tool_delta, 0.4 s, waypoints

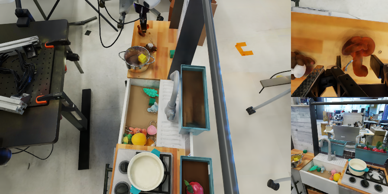R -14 728 787, 4 100 1, -5 0 100, 50. Camera 779, 0 89 46, 100 1 0

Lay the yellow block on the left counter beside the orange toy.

R518474431499496493489
